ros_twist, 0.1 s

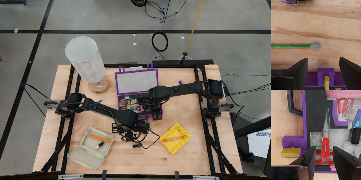R 16 -101 73, -1 1 -100, 99 13 0, 20. L -115 51 92, 1 1 -100, -12 99 1, 40. Camera -299 4 1055, 41 1 -91, 1 -100 -1

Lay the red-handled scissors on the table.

right_twist: {linear: {x: 0.002, y: 0.006, z: -0.016}, angular: {x: 0.00, y: 0.00, z: 0.00}}
right_gripper: {position: 0.020}
left_twist: {linear: {x: -0.003, y: 0.001, z: 0.001}, angular: {x: 0.00, y: 0.00, z: 0.00}}
left_gripper: {position: 0.040}
